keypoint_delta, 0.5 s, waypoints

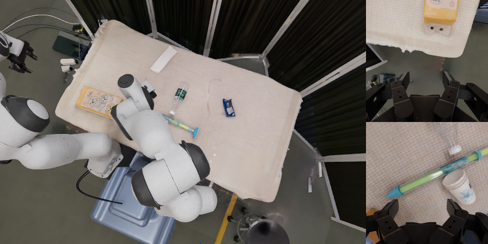R -208 1075 304, 6 100 -6, 64 -9 -76, 85. L -739 906 478, 2 100 0, -23 1 -97, 60. Camera 1204, 0 98 21, 100 0 0

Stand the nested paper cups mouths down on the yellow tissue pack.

R574513398458490501536506611 L496497494498498493498500502
